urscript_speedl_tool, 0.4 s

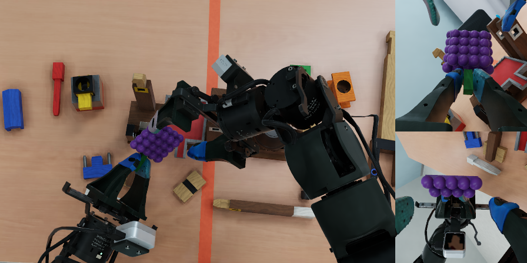R -30 741 213, -76 64 -8, 64 73 -25, 74. L -83 780 188, 49 -13 86, 65 71 -26, 9. Camera 914, 0 96 29, 100 0 0

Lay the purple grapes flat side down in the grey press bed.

speedl(in_tool([0.002, 0.002, -0.005, 0.00, 0.01, -0.01]), a=5) # right
rq_move(48) # right
speedl(in_tool([0.000, -0.001, 0.000, 0.00, 0.00, 0.00]), a=5) # left
rq_move(255) # left
